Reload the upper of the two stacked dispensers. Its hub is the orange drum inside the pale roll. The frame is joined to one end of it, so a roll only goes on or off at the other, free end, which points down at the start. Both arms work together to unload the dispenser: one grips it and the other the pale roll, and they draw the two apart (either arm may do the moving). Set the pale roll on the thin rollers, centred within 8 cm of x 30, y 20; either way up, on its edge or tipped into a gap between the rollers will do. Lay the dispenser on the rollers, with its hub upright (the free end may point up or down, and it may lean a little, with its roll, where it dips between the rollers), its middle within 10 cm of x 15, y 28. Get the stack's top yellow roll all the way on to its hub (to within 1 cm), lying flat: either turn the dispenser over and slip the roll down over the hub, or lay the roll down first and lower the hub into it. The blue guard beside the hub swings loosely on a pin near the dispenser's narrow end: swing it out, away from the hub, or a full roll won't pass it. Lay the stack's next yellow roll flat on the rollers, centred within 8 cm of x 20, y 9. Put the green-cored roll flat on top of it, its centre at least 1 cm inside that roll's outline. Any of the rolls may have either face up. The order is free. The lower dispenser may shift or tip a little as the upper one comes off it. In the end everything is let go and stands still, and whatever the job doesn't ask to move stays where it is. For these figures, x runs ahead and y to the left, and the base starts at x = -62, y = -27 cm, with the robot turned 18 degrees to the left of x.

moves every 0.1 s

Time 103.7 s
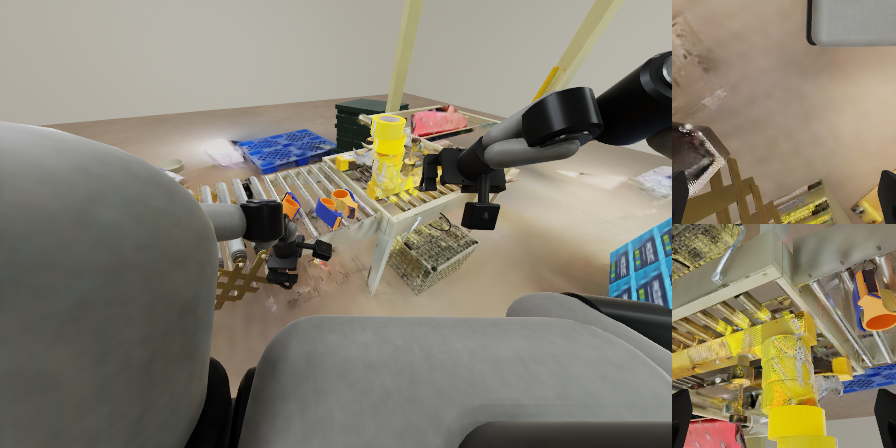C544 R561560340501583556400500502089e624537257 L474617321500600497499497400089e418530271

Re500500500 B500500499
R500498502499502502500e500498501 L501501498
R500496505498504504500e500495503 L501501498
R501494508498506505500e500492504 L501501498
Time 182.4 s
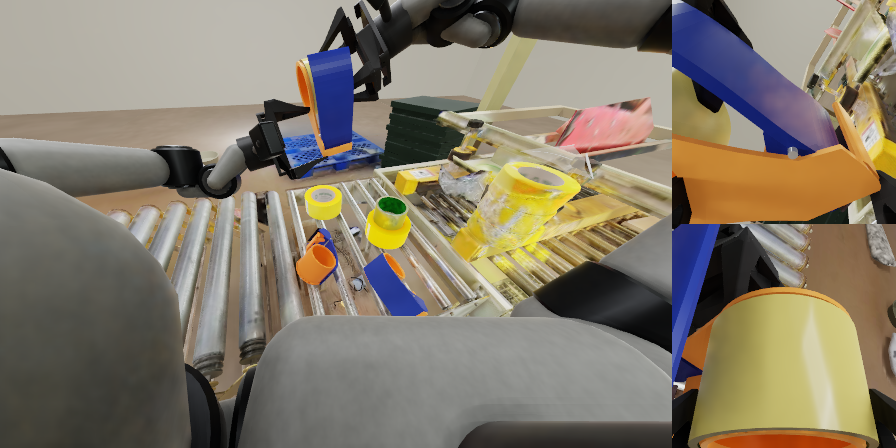C544 R500512356415552495460443572080e597500289 L497531347591485538530588463081e421510262

R526494513 L499499502
R526495513 L498499502
R525496512 L498499502e495505498
R525496512 L499499502e495506498
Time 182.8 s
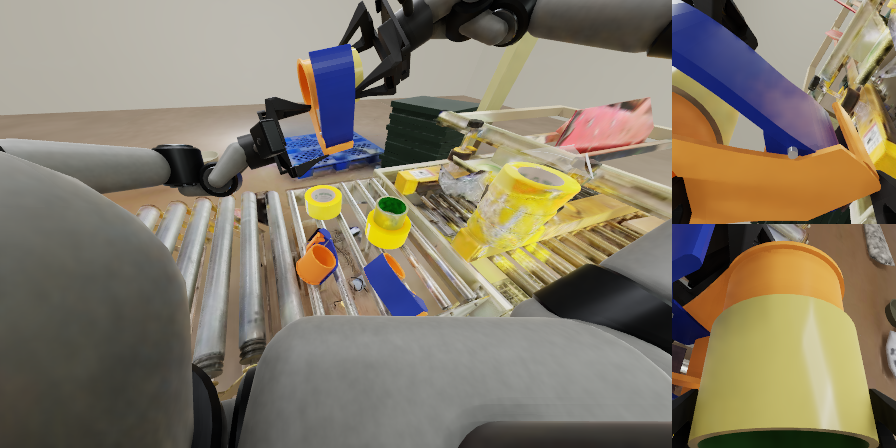C544 R508510360415552495461442571080e599502289 L498530347591485538530588463081e421510262

R526496512 L498502500
R530503515 L495501502497499506490
R535505517 L492499505495499512490
R531509514 L490495506496498511490
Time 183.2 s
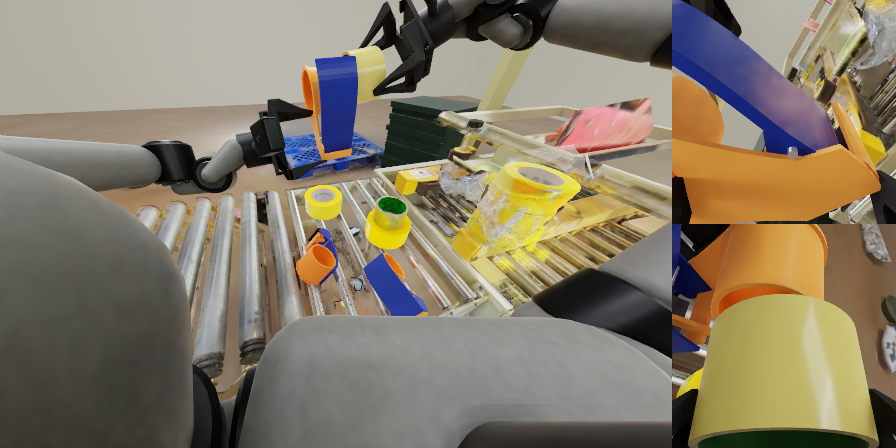C544 R519511365414551496462442571080e601505289 L497532347593496537521588457081e420509260

R524520514499502494490 L488496508496498513490
R519528514500503488490 L487499509493498516490
R512520510500502491490 L489496508496497511490
R506523508500502491490 L490494507497498510490
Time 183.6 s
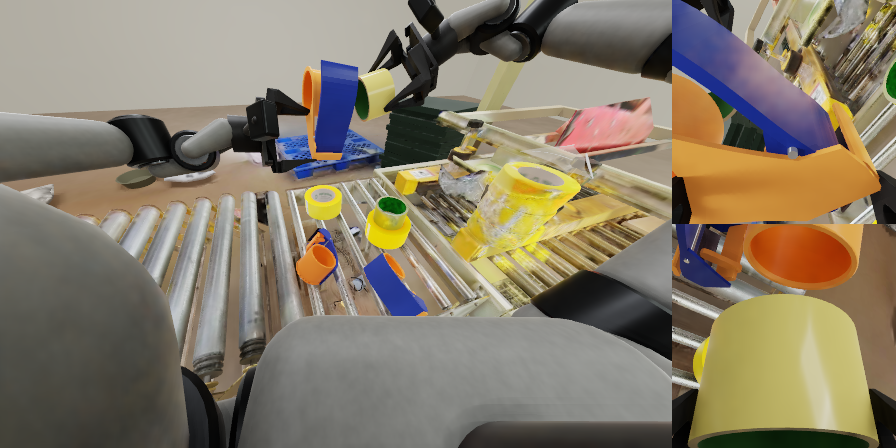C544 R525519370420560499458446573080e601506290 L494534348591516538505586450081e421506255

R505531510500503488490 L490497507495499512490
R505529510500504489490 L490495507497498511490
R503529509499504489490 L490494507497497511490
R504532511500504488490 L489496507494498513490
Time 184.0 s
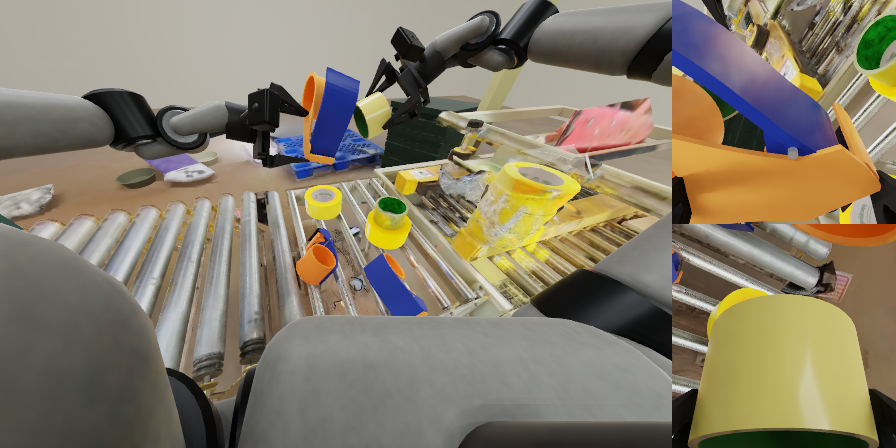C544 R526530374430571503453451574080e599505291 L491535350586534537491582444081e422504253

R504529509500503489490 L490493506496499511490
R504531509499504489490 L490494507496498511490
R506533511500505488490 L491498506494498513490
R505530509500504489490 L493494506496499511490
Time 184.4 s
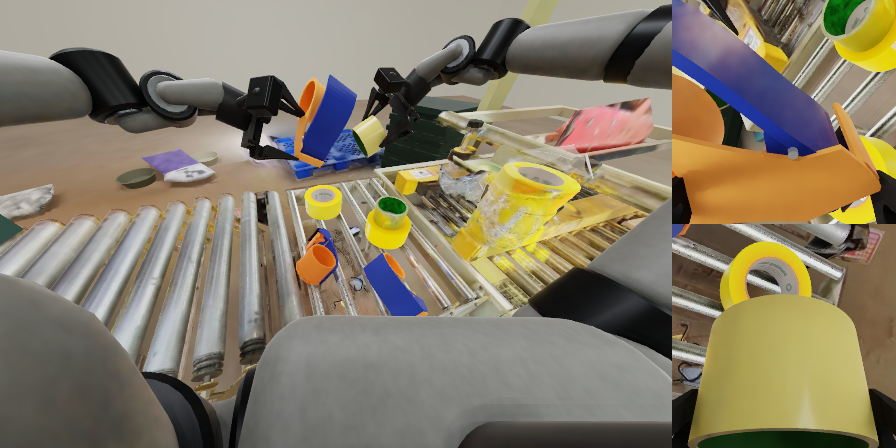C544 R527543377441580506450458576080e595504293 L487535352578552535478575437081e423502252

R505529509500503489490 L494493506496500511490
R506532511500504487490 L492496506494499513490
R506530510500504489490 L493495506496499510490
R505530509500504489490e493506509 L494494505496499510490
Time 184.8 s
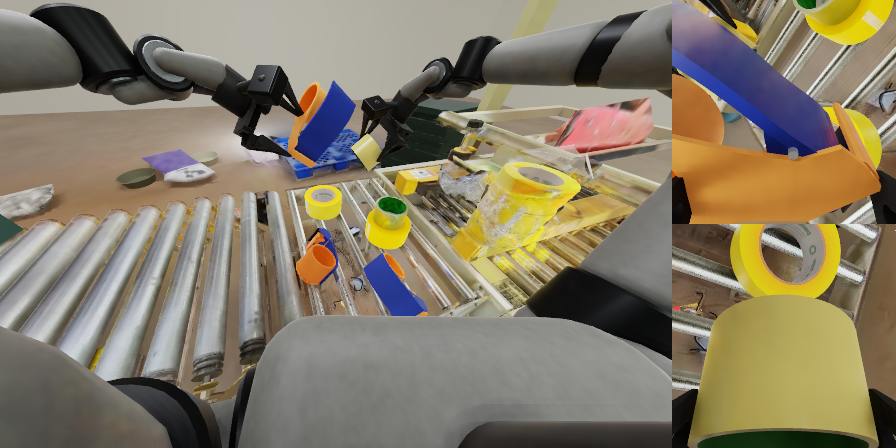C544 R528554381454588509447465577080e591503296 L484535353568566531467565432081e424500254

R506533511500505487490e492509510 L491496506494499513490
R503531508499503490490 L493494506496499511490
R503530507500503490490 L494494506496499510490
R505531510501505488490 L492497505494499513490
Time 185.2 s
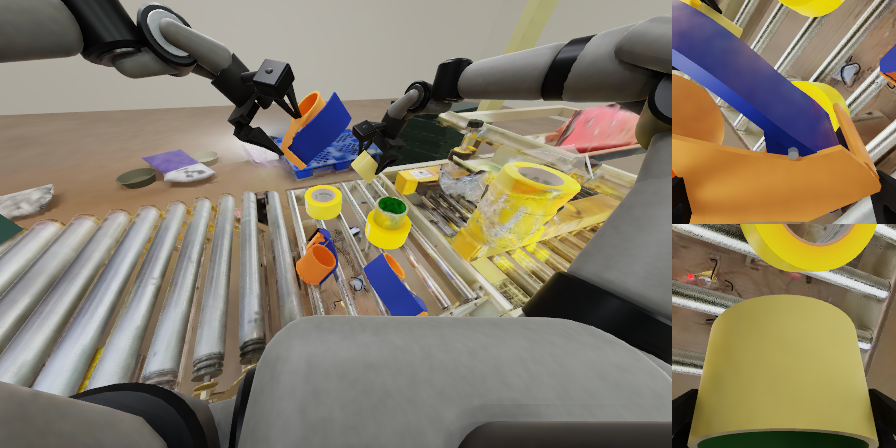C544 R529566384468594511446472580080e588506300 L481536354555580525458553426081e425499257

R504528507500504489490e493511509 L493495506495499511490
R505529504499502494490e500518509 L494494506495500512490
R504531503 L490496506493499515490
R506532504 L490495507493499516490
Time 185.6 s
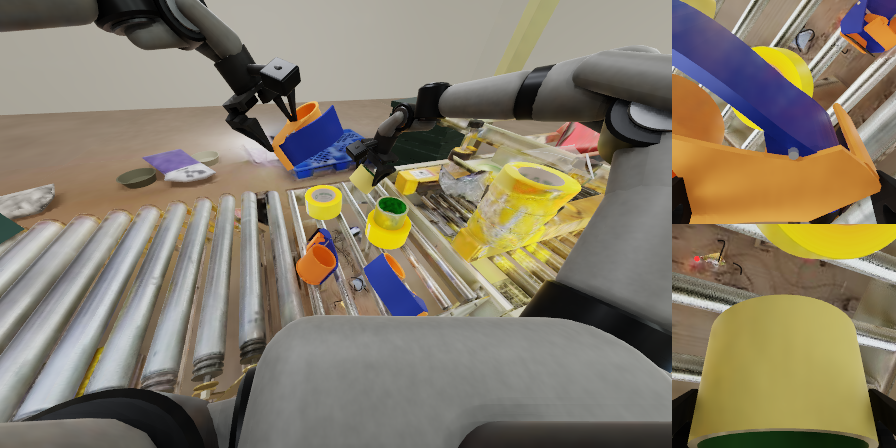C544 R529577385474596512446475580080e586511303 L477536356537591517449535422081e428497262

R505533503 L491494507493499516490
R505532501 L492495506493499515490
R505527500e503517504 L494495505494499513490
R504522500e504516503 L496495505495500510490
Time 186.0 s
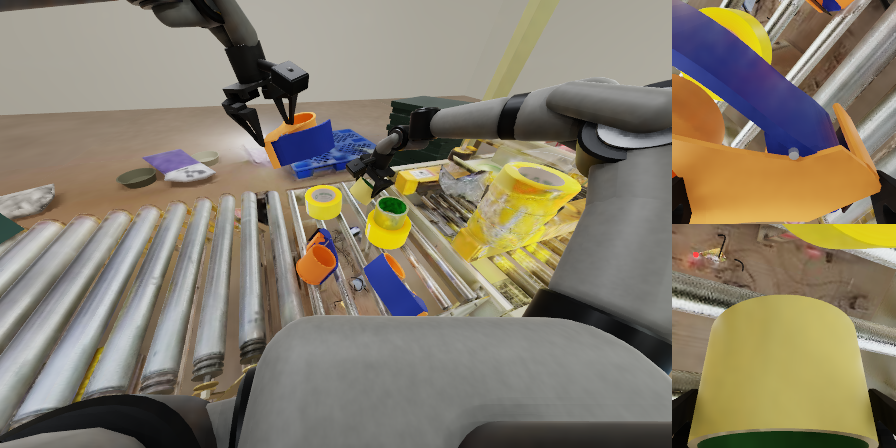C544 R530589386475596511446477581080e586516305 L473537357515599508444515419081e432496269

R502514500 L499495504498500504490
R504508503 L498495503498499503490e507495504
R503506504 L496496503498498504490e509493504
R503508502 L499495502498500504490
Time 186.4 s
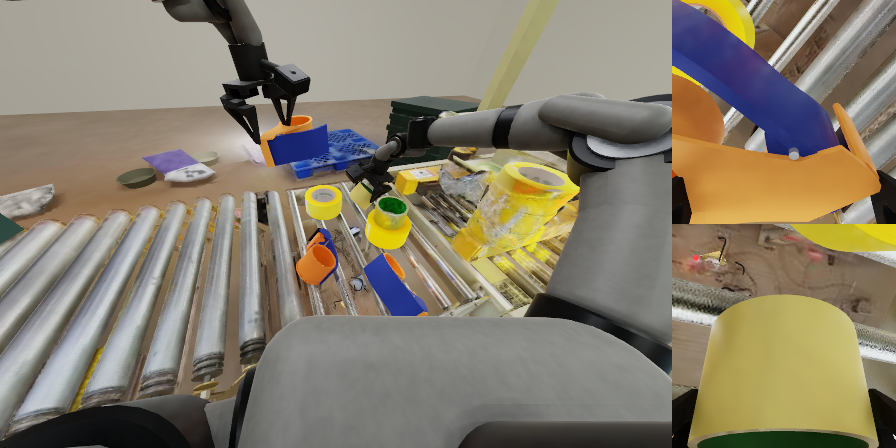C544 R530592386474596511446476581080e587519305 L471537359508600505444508417081e435494271

R504510501 L502495501498501503490
R504508501 L500496502498500502490
R503507501 L499496502499500501490
R503506502 L500496502499500501490e508493502
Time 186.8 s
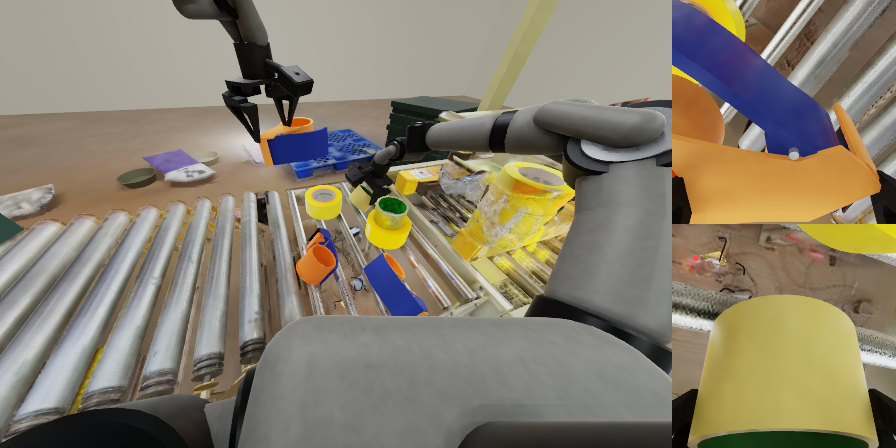C544 R530595386474596511446476581080e587521306 L470537359503600502444503417081e437493273

R504507502 L500495502499500502490e510492502
R502505502 L502494502499500501490
R502503501 L505494502
R502502501 L503497501
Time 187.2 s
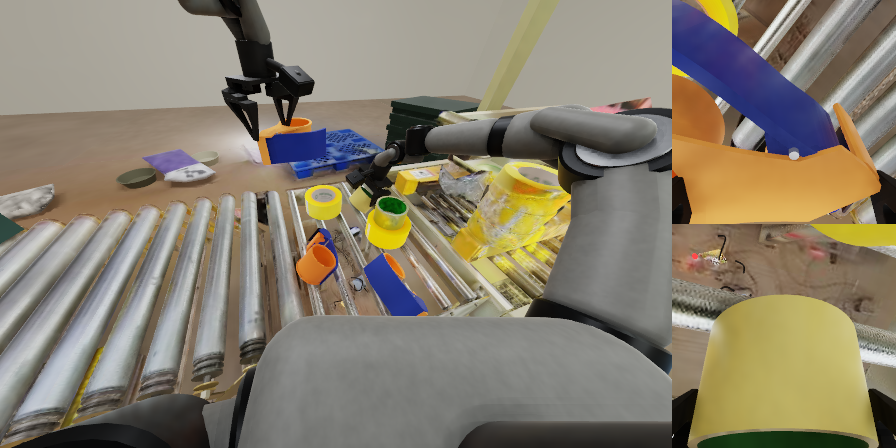C544 R530596386475596512446476581080e587522306 L470536359499600501444500417081e440491273

R502502500 L502497501e502498500
R502502500 L502497500e502498500
R502501500 L503496501
R502501500 L503498501
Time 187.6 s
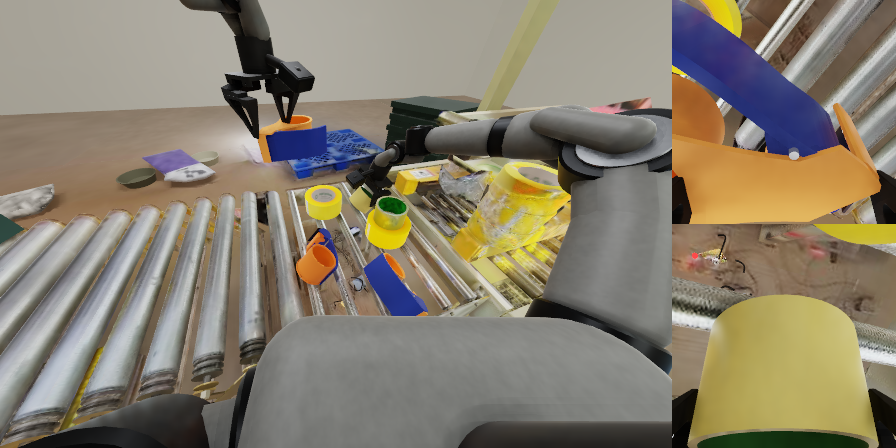C544 R530597386475596512447476581080e587523306 L470535360500600501444501417081e440490273

hold
hold
hold
hold
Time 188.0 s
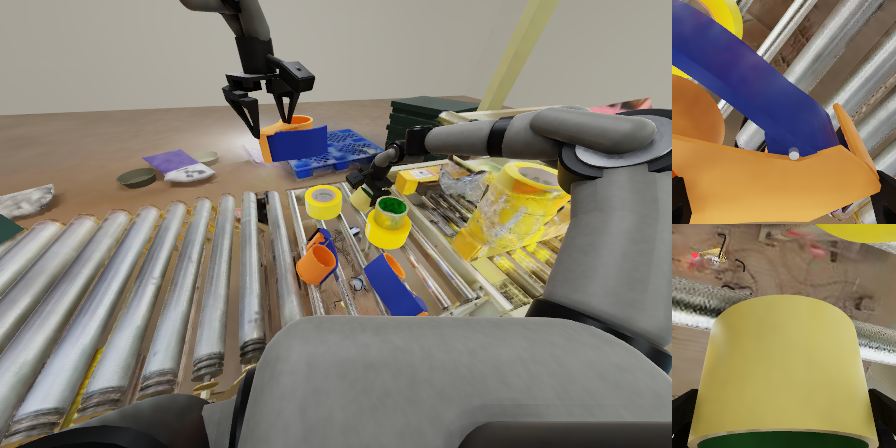C544 R530597386475596512447476581080e587523306 L471535360501600501444501417081e440491273

hold
R501500500500500499514
R501500500500500499511
R501500500500500499509
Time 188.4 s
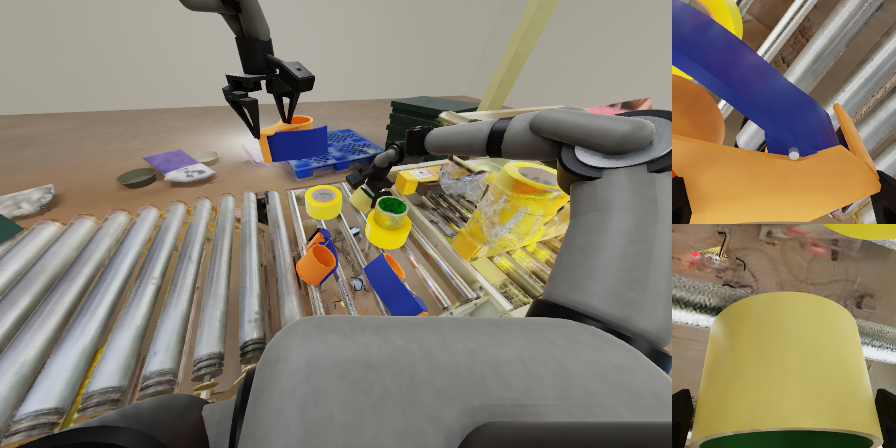C544 R531597386475596512447476581089e587523306 L471535359501600501444501417081e440491273

hold
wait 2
R500498500
R502486501
R504475501
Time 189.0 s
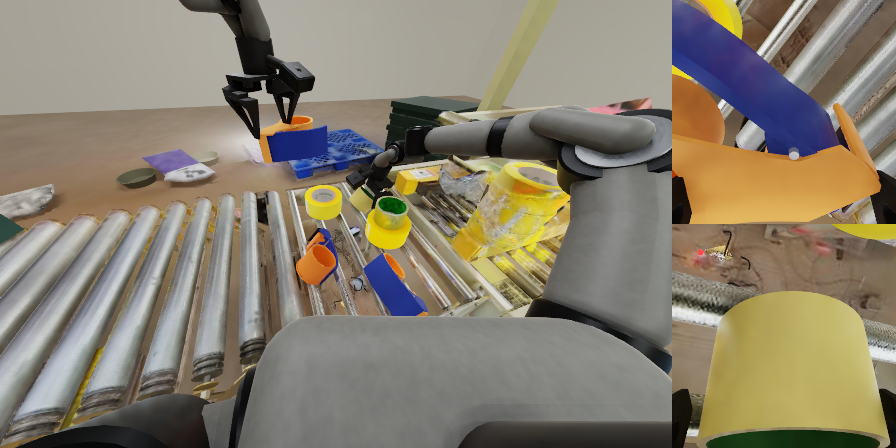C544 R531596386477597511446478581090e587522306 L471535359501600501444501417081e440491273

R503465503
R503462503
R511466501 L506508502e509494500
R521468499 L512516503e512494503
